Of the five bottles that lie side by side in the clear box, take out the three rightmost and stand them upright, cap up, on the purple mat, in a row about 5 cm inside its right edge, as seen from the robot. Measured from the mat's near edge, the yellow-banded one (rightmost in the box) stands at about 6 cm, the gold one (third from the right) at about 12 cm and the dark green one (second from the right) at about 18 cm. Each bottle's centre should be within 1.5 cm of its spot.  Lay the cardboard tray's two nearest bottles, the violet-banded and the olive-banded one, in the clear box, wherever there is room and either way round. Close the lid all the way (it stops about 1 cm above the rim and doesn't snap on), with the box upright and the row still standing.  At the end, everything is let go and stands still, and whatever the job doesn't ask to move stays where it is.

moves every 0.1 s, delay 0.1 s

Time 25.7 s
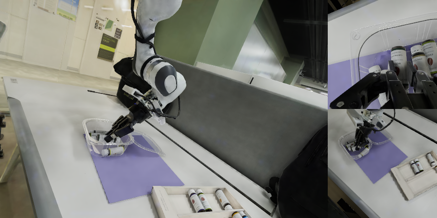C514 R476577384447578466465517592022e464439337

R514463490492513480490
R517469487491514478490
R520475485491514478490
R522479484491514478490
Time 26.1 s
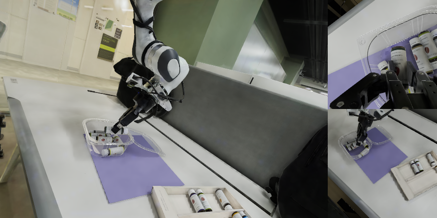C514 R480568384457584466483529594022e458431334

R524482484491515478490
R526484484491515478490
R527486485491515478490
R527487486491515478490
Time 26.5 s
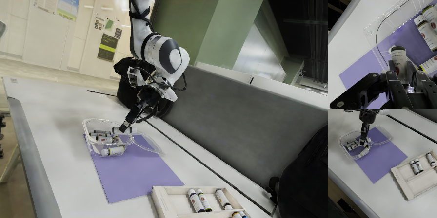C514 R488565381469588464505539592022e454427333

R527489487491514478490
R527490487491514478490
R527491487491514478490
R527492487491515478490
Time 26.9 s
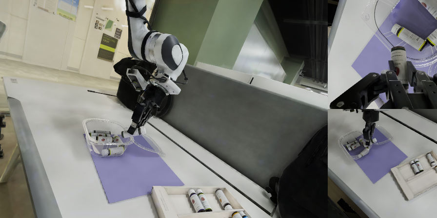C514 R496564378482590460528544585022e451426334

R528493488491515479490
R528495489491515479490
R530498490491515479490
R531501491490514478490
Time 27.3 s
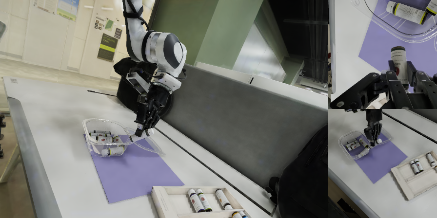C514 R503562374493588454551543574022e449426335

R533504493490514478490
R534505494490514478490
R534506495489514478490
R534506495489514478490
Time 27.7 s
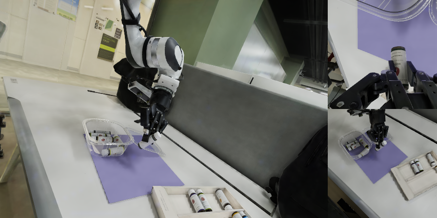C514 R511564371503585447570536561022e447429339

R533507495488515478490
R532507494488515479490
R530509495488515479490
R530510495487515478490
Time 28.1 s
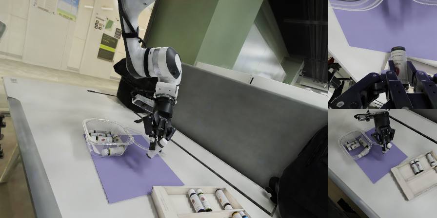C514 R519567368510579439586524545022e447437345

R527513496487515478490
R524515498487514478490
R518510501489509484490
R514510503491507488490
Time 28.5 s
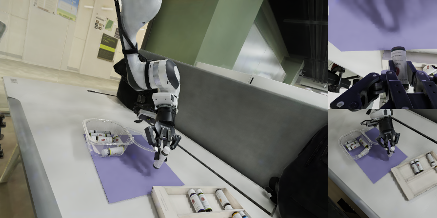C514 R525573366514570430595510529022e447447351

R510508503493505491490
R508507503494505492490
R506505503495504494490
R504504503495504495490
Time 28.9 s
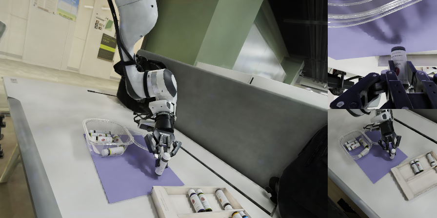C514 R527578366516565426597502523022e448455355

R503503503495503496490
R501503503496502497490
R501504503497501499490
R500503503
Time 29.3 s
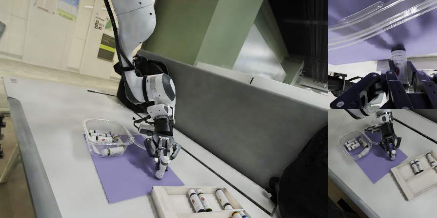C514 R528580366517563424598498520022e448459356

R500502503
R500502503
R500501503
R500501503
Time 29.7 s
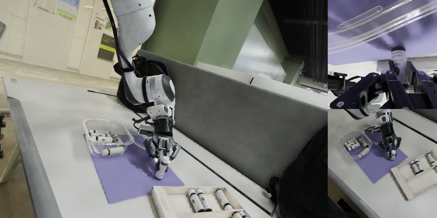C514 R528580366517562424598498520022e448460356

R500501503
R500502503
R500502503
R500502502
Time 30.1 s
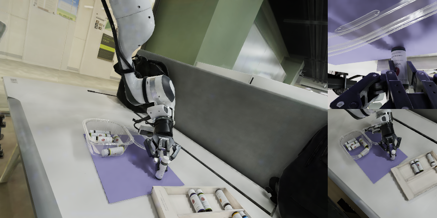C514 R528580366517561422598498519022e448462357

R500502502
R499502502
R499502501
hold
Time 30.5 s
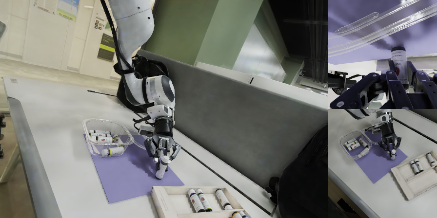C514 R528580366517561422598498520022e448462357

hold
hold
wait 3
R499501500501500500514
R499501500501500500505
